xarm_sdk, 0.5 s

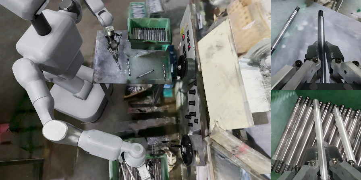R 752 -448 84, 37 -23 -90, -65 -76 -7, 12. L 276 173 58, 49 -62 -62, -71 -69 13, 12. Camera 639 -365 1113, -13 33 -94, 93 37 0
right.set_servo_cartesian([752.5, -448.0, 84.5, -175.3, -25.2, -42.5])
right.set_gripper_position(119)
left.set_servo_cartesian([276.5, 173.3, 58.3, 167.7, -50.9, -35.9])
left.set_gripper_position(120)

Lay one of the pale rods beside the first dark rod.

right.set_servo_cartesian([751.1, -445.8, 168.2, -174.2, -26.9, -41.3])
right.set_gripper_position(0)
left.set_servo_cartesian([297.3, 149.9, 17.0, 167.3, -50.5, -35.6])
left.set_gripper_position(0)
